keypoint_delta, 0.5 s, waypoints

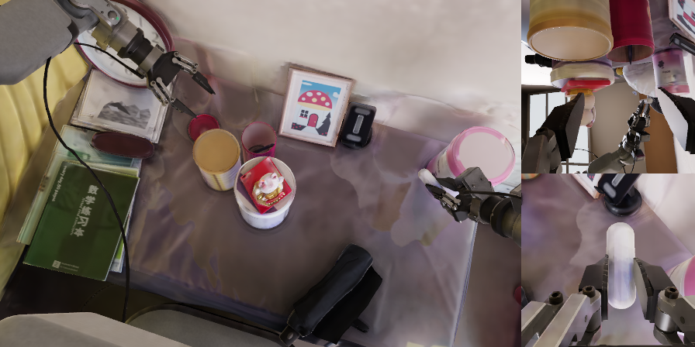R 353 874 236, -34 78 52, 80 -5 59, 22. L -121 850 404, 73 50 -47, 54 0 84, 59. Camera 1090, 0 96 28, 100 0 0

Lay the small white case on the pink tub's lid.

R568488536538503523505506490 L500500500502500504497500496
